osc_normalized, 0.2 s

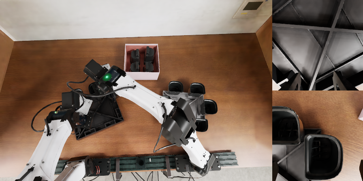R 352 141 136, 30 14 -94, 36 -93 -2, 95. L 213 266 69, 17 2 -98, -23 -97 -6, 39. Camera 66 22 794, 37 -1 -93, -4 -100 -1

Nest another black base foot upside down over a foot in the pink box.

[0.001, 0.003, 0.002, 0.000, 0.000, 0.000, -0.99, 0.003, 0.003, 0.004, -0.002, -0.005, -0.001, 0.15]
